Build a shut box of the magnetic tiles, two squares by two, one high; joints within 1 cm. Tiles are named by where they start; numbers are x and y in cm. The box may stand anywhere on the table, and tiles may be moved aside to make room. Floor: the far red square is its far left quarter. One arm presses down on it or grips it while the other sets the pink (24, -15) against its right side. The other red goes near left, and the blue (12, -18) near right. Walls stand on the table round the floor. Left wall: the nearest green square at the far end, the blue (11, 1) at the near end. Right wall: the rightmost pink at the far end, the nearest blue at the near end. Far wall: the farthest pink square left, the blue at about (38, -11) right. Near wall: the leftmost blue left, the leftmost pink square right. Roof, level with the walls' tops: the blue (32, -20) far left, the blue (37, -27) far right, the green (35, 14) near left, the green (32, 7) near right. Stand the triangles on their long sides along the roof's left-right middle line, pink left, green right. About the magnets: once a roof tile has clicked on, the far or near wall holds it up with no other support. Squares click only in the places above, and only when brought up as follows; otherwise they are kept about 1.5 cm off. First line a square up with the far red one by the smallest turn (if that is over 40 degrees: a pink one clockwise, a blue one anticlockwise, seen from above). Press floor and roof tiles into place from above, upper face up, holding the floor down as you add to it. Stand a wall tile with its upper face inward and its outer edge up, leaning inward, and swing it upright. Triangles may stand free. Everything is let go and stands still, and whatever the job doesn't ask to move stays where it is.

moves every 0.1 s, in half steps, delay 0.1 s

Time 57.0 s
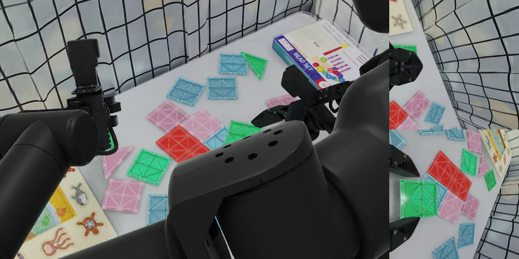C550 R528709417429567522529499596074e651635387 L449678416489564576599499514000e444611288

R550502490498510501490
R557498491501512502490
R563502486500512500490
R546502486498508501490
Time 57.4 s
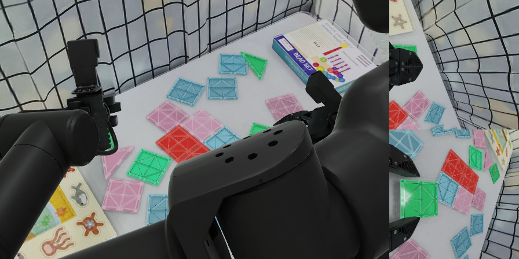C550 R539709415431566527536499593074e659630383 L449678416489564576599499514000e444611288

R535508491498508501490
R528512496500508500490
R526514496500508500490
R522510500
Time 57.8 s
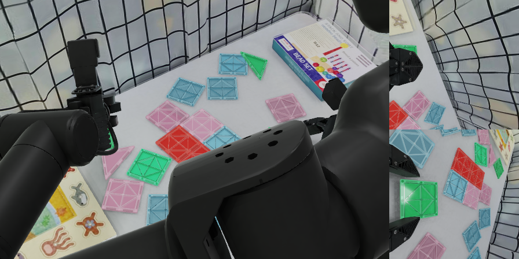C550 R547711412432567531541500591074e664626381 L449678416489564576599499514000e444611288

R517508500500504500490
R511504502
R503508503
R500510504
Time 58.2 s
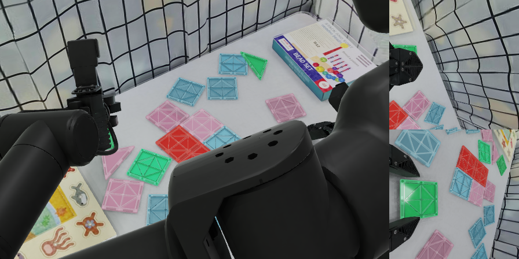C550 R550713412433567532543500590074e665625380 L449678416489564576599499514000e444611288

R497512503
R495510504501502502490
R495506504
R494500502
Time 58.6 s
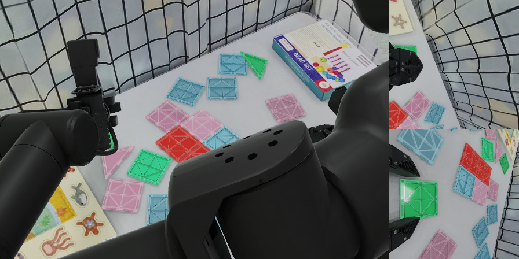C550 R550716412433567533544500590074e664626379 L449678416489564576599499514000e444611288

R497500503
hold
hold
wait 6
R500500500500500500515 L515512511495490498540
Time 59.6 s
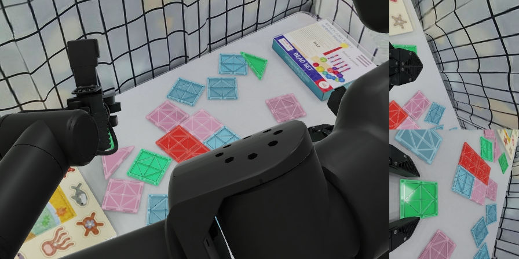C550 R550716413433567533544500590074e664627378 L449678416489564576599499515000e444611288

R500500500500500500515 L530524523490480495540
R498478501498498501512 L550534534488476492540
R495456504496496500505 L549538537488472492540
R496460506 L535526525492484495540
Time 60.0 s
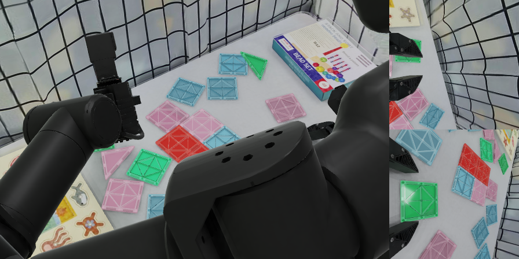C550 R550714412433567531544502590087e664625380 L455684421480569569595498530041e446617298

R486458518496490500500 L530522523493486494540
R477450528491484499500 L525526525490478495527
R471438548496486501500 L539526528492480495515
R467442547496486500460 L535526525493480494506e540538549
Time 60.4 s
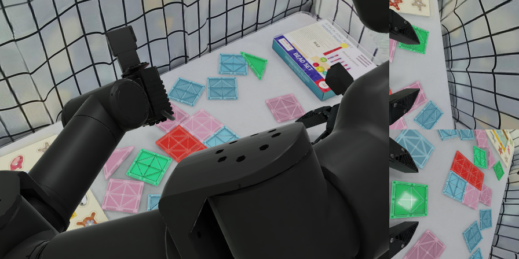C550 R547706415432570522537507593087e665620387 L462689426473574561591497542083e452624309

R464446546493484498460 L533530526491478493500
R461440556494486502460 L536530527491480493500
R464444557494486500468 L534526528492480495500
R464444557493484498480 L533530526491478493500
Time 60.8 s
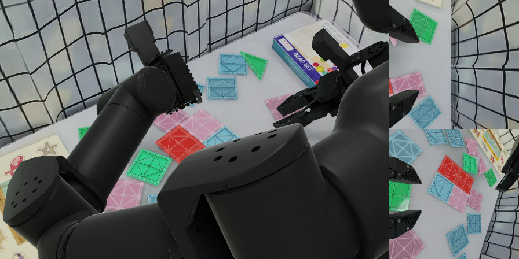C550 R542698421431571510528513595049e661618394 L468694430469578554584497554087e459629318

R460442556494486500489 L535528525491480493500
R461444554494486500500 L533528524490480495500
R460444552492484501500 L533530526492478495500
R463446553494486500500 L531528525492480495500
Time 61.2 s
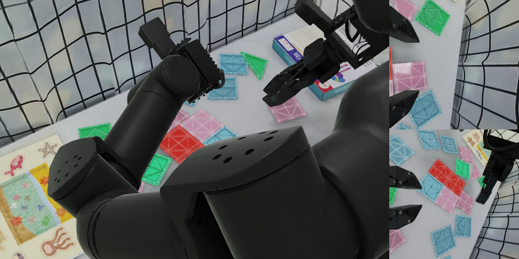C550 R535687430432573495515521597030e653619403 L476700436464583542574498567087e470633330

R467454547496490500500 L518528514492484495500
R471460537496492501500 L508524510497490497500
R477468530496492501500 L500520506497492499500
R483476524496494500500 L503516503497494499500
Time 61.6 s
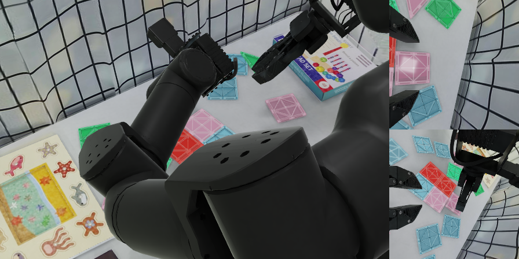C550 R529679437432572485507526596030e644619410 L480705439462586535567499574087e478634337

R488482518497496499500 L503512501
R489484515500496500500 L500506500
R492488512 Le491488505
R492490512498496501500 Le490486506
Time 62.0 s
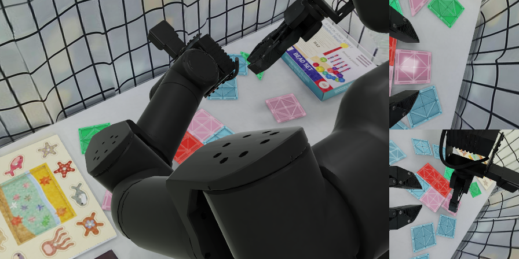C550 R527676440433572482504528596030e640618413 L480707439462586533565500576087e480634338

R494490511 L494498500
R492488514500498500500
R493488509499496498500
R494492507
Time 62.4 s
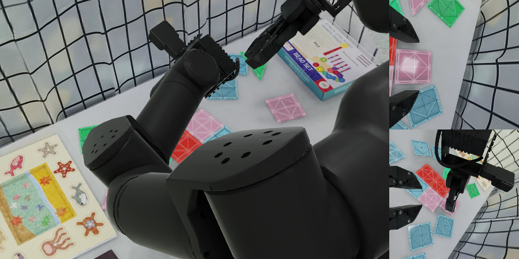C550 R526675442434572479502530595030e638618415 L480707439462586533565500576087e479633339

R496496506
Le494490507
Le494490507
hold
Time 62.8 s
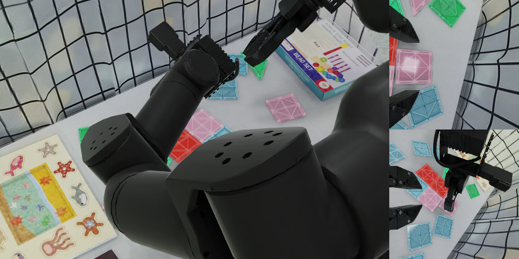C550 R525674443434572478501530595030e636617416 L480707439462586533565499576087e478632339

hold
hold
L502516499
L503530501499502498500
L502534499
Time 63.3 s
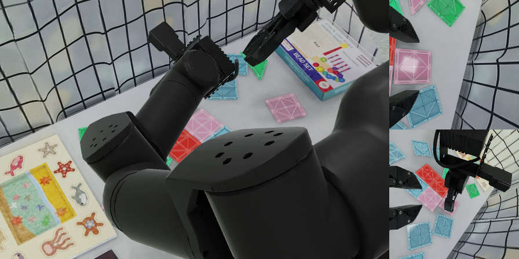C550 R525674443434572478501530595030e636617416 L480708439462586534565499576087e478632339

L501528497498502501500
L503516497
L501512497
L502514499
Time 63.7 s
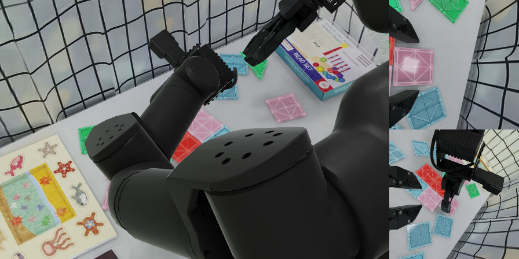C550 R525674443434572478501530595030e636617416 L480713439463587534566499575087e480632340

L502518499
L502518499500502500500
L499516498
L499514498
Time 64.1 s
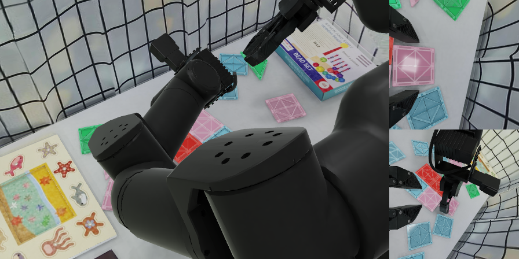C550 R525674443434572478501530595030e636617416 L480716439463587534567499574087e481633340

L501508497
Le496492506
L502502499500500500479e493492505
L496498501501502502479
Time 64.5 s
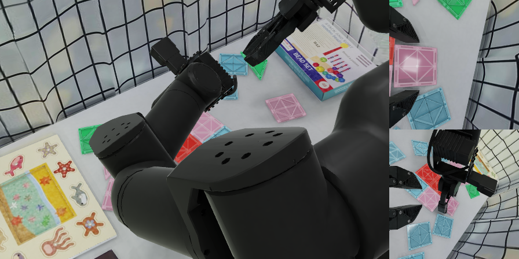C550 R525674443434572478501530595030e636617416 L481717439464587534567499574085e481633341

L496498500501500502482
L497500499500500500492
L500500500500500500492
L500500500500500500492
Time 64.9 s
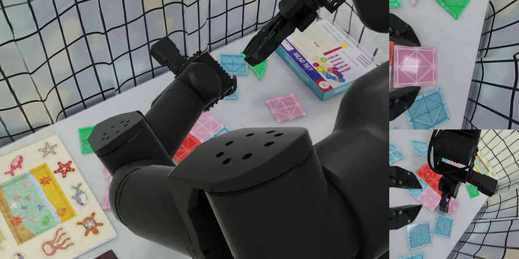C550 R525674443434572478501530595030e636617416 L481717439463587534567499574074e481632341

hold
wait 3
L494474507504502505490
L488448513509506507490
L489430515520510512490
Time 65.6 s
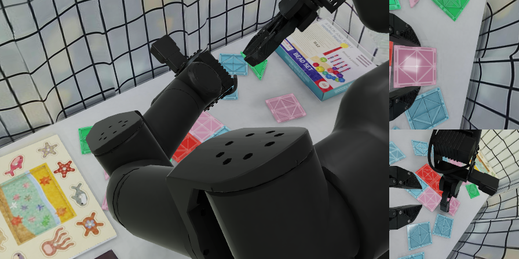C550 R525674443434572478501530595030e636617416 L480716439463586535568500574074e480632340

L490424512525512516490
L501450504518510512490
L504452500518512512490
L503438501523514515490
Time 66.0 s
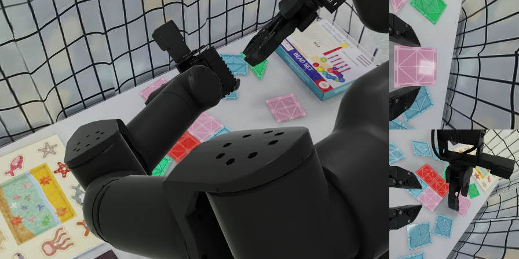C550 R525674443434572478501530595030e636617416 L478702442458576549573496569074e472631335

L501452497519510510490
L510452492519510510490
L513440489523514515490
L511454489517510511490
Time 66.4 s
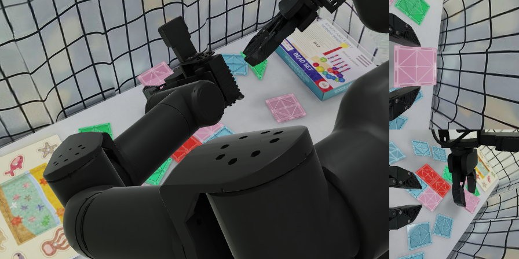C550 R525674443434572478501530595030e636617416 L478689442455562565579493561074e466631328

L521464477518510512490e491516459
L531458464524514517490e490522446
L529478465516510509490
L532488460516510509490
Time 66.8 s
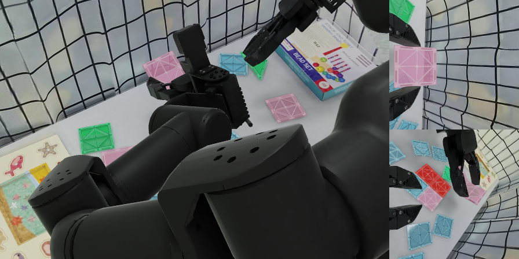C550 R525674443434572478501530595030e636617416 L482680437456547577584493553074e463633320

L541486452523512515490
L538504455515510511490
L540508453514510509490
L542500447523512515490
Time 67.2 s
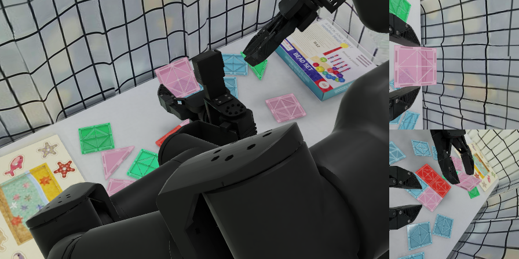C550 R525674443434572478501530595030e636617416 L488677430458534584588494547074e463636313

L538512453515510511490e515526456
R487496483496494500500 L536514454515510511490e519528454
R473490468491486499500 L536502450523512515490
R475492473491488499500 L532514455514510509490
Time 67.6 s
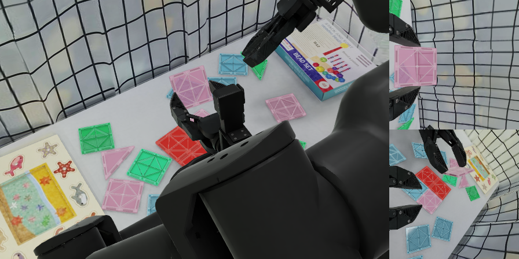C550 R523673440435572474498532595030e634617417 L496675421463513592592497538074e465640305

R470490471490484497500 L523524470509508507490
R462490457488480496500 L517520478514508509490
R461488459489482498500 L516526479510506509490
R468490467490484497500 L508518488
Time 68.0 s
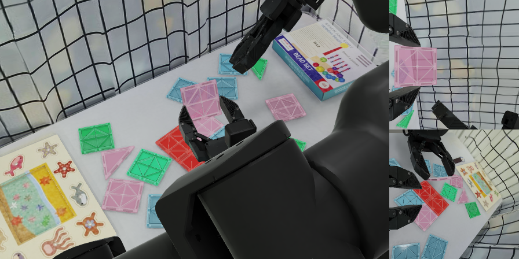C550 R518671434440570462488539591030e626617420 L500677415467502595595499533074e468643301

R472492472492486497500 L504504499
R472492472493486498500
R479494478493490498500
R487498488495494498500
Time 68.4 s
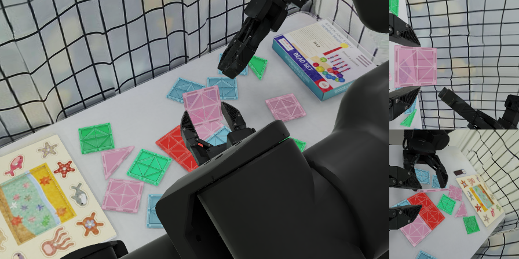C550 R511669426446568451478545586030e617616423 L501680414468500595595500532074e469644300

R490498491497494499500
R490500491497494499500
R489498489497496499500
R490498491497496499500
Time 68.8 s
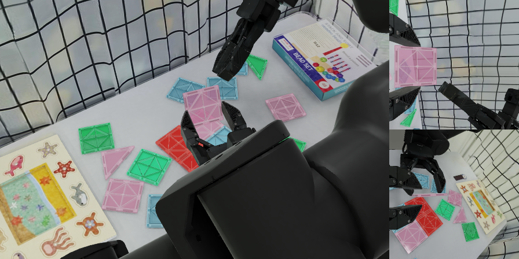C550 R509668424448567447475548584030e614615423 L501680414468500595595500532074e469644300

R492498490496496500500
R491500493497496499500
R493502494
R497500497
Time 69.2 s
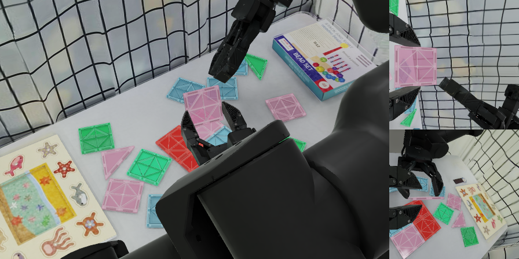C550 R507667422450566444472549582030e611615424 L501680414468500595595500532074e469644300

hold
hold
hold
R489516487
R478530476
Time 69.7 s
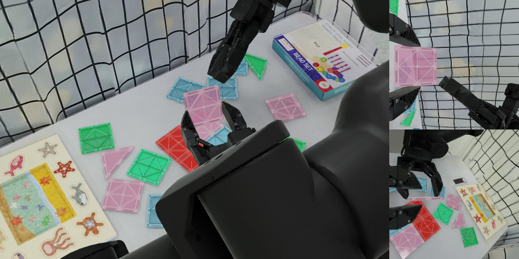C550 R507667421451566444472549582030e610615424 L501680414468500595595500532074e469644300

R474540465498498501500
R476544464
R487530477500500500470
R498514490500500500470
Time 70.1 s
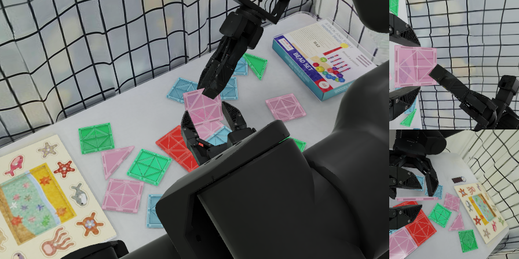C550 R501674416450566444472549583026e607619422 L501680414468500595595500532074e469644300

R502504499500500500479
R501504504500500500495
R501504504500500500495
R501504504500500500495
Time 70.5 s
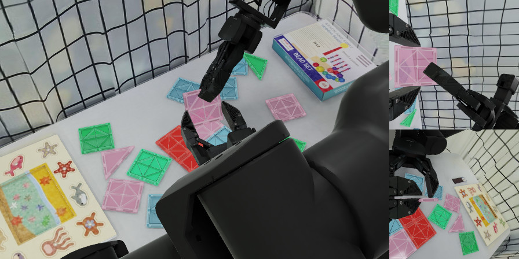C550 R501674415450566443471549582006e607620421 L501680414468500595595500532074e469644300

R501502504 L500500500500500500514
R501502504 L500500500500500500514
L500500500500500500512
L500500500500500500506
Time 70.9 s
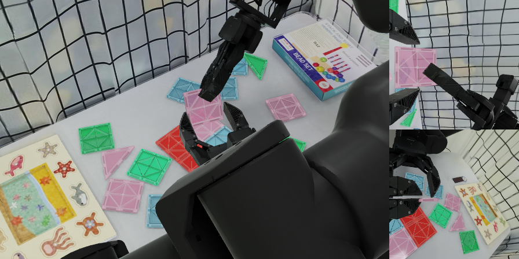C550 R501675415450566444471549583006e607620421 L501680414468500595595500532083e469644300

hold
hold
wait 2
L508494477
L515490456497500497500
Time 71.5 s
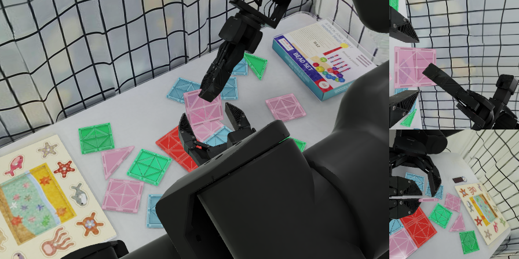C550 R501675415450566444471549582006e607620421 L501679414468500595595500532086e469644300

R494508500511496506494 L522522446483496494500
R488516502522492513495 L526546449473494491500
R492516497516492509494 L521538466479498491500e508508471
R496518495514494508494 L512546487482498492460e516512481
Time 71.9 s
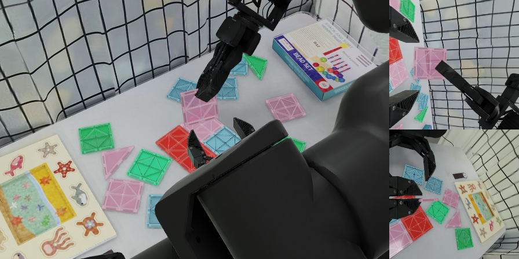C550 R499676416448568448466539585006e608620421 L506683405467512593594500534086e469644296

R491518499520492512494 L504566500477494492460
R495518498519492510495 L508562503478494493460
R494518496519492510494 L507562506480496493460
R489520500522492513495 L505570509477494492460
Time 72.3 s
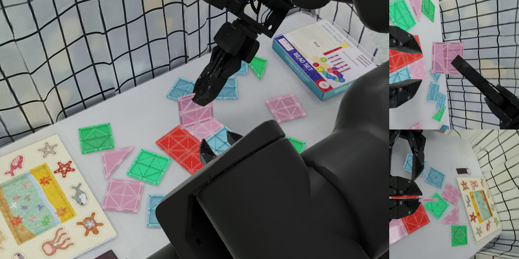C550 R497679417446571455459525588006e611622420 L508695404465527590593499537045e472646295

R492520497517492511494 L503560507478496493460e523514504
R494522496520490512494 L505554507480496493473e522514500
R489522500525490516494 L501562502479494491488
R490526497527488515494 L501550502487496494500
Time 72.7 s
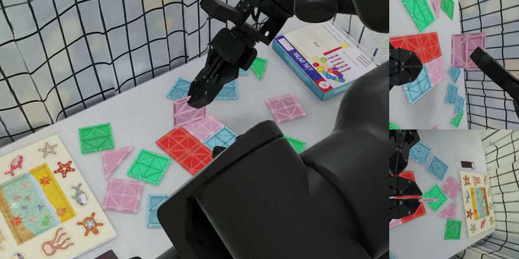C550 R495682418441572463452506588006e614623419 L509707406465543583592499539000e476649296

R490528495527488515494 L496536501494498500500
R488528496528488517494 L497520499
R490530495528488517494 L497508499
R492530497527488515494 L499506496
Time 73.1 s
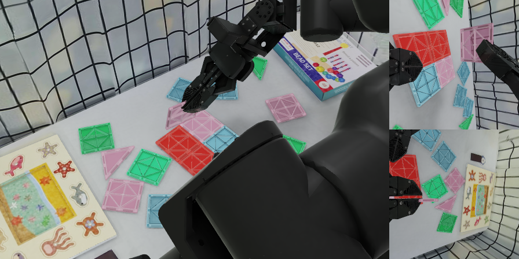C550 R491686419434570473446481582006e617625417 L509713406464546581591500541000e478650298

R493530498527490515494 L499506496
R494532500527490515494 L499506496
R495534498527488515495 L499506496
R497532499525490516494 L497504497
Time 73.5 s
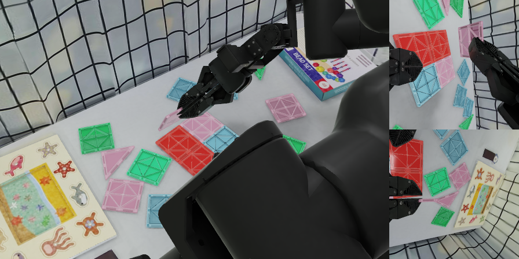C550 R489691419428566482444458571006e619627415 L509713406464546581591500541000e478650298

R499530498522490513494 L497504497
R501526497516494509494 L499506496
R501520497508498505495 L499506496
R500516494505498502495 L499504498
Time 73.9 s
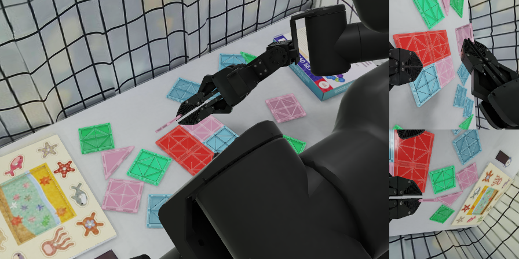C550 R488696420423562487444443561006e620629414 L509713406464546581591500541000e478650298

R501518497 L499504498
R501516497503498503495 L499504496
R501518497505498502494 L499504496
R501514497 L499504498
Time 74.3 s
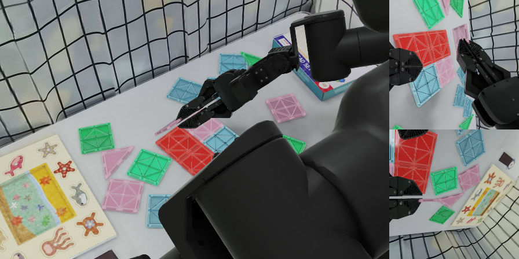C550 R488698420422561488445441558006e619630413 L509713406464546581591500541000e478650298

R500506496 L499504498
L499504496
L499504496
L499504498
L499504498
L499504496
L499504496
L499504498
R497504499 L499504498
R497508497500496500494 L499504496
R494514500 L499504496
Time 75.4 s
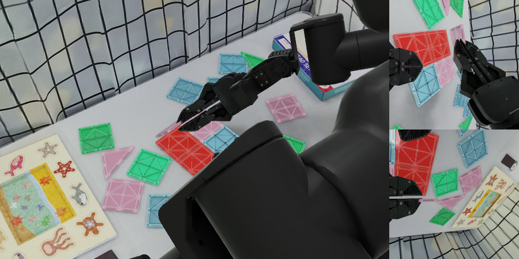C550 R488700419422561488444440557006e619631413 L509713406464546581591500541000e478650298

R493514509 L499504498
R490510512 L499504498
R493506509 L499504496
R494506507 L499504496
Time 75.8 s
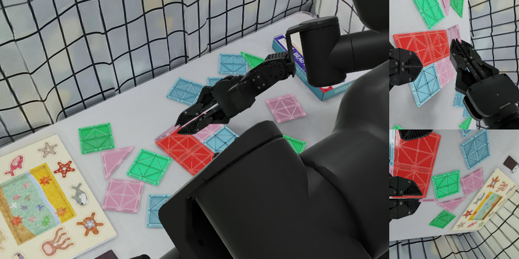C550 R487703419422561487443440557006e616631412 L509713406464546581591500541000e478650298

R496510506 L499504498
R498510505 L499504498
R499510503 L499504496
R501506502 L499504496
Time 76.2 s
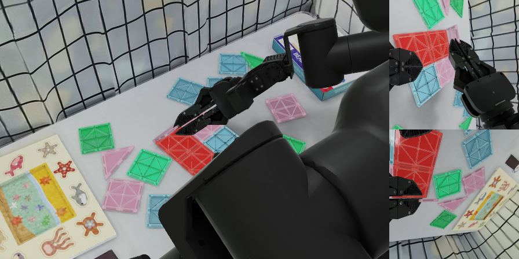C550 R486704420422561487444440556006e615632412 L509713406464546581591500541000e478650298

R501504502 L499504498
R501504502 L499504496
R503504501 L499504496
R503504501 L499504498
R501504502 L499504498
R501504502 L499504498
R503504501 L499504496
R503502501 L499504496
L499504498
R498498505491500493494 L499504498
R494494507483498483494 L499504498
R491492510479498478494 L499504496
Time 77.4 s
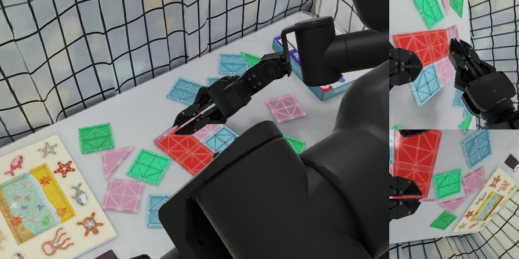C550 R485704420424563484441444559006e613632413 L509713406464546581591500541000e478650298

R491492510479500478495 L499504496
R490492512479500480495 L499504496
R490494512479500480495 L499504496
R488494513479502478495 L499504496
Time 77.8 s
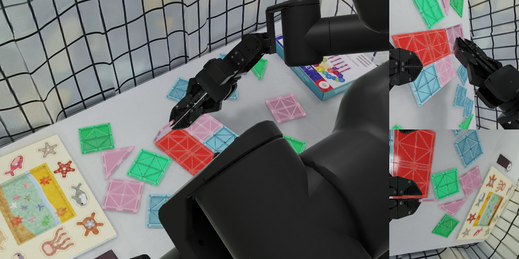C550 R484703422434570474434461565006e606629415 L509713406464546581591500541000e478650298

R489494515479502478495 L499504496
R492496512489502487495 L499504496
R491498510489502489495 L499504496
R492498512483500485495 L499504496
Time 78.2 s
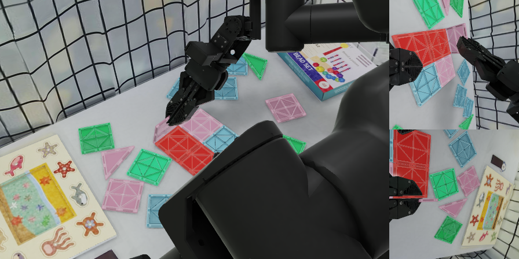C550 R483702423444575465430479568006e597627416 L509713406464546581591500541000e478650298

R492498512487500488495 L499504496
R492498512486502486495 L499504496
R490498512482502481495 L499504496
R491498510489502487494 L499504496
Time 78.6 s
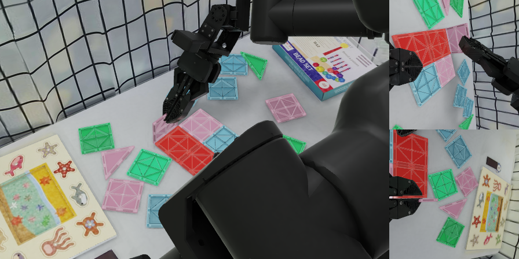C550 R481702425453576455428497570006e586625415 L509713406464546581591500541000e478650298

R496500506 L499504496
R498500505 L499504496
R498500505 L499504496
R498500505 L499504496
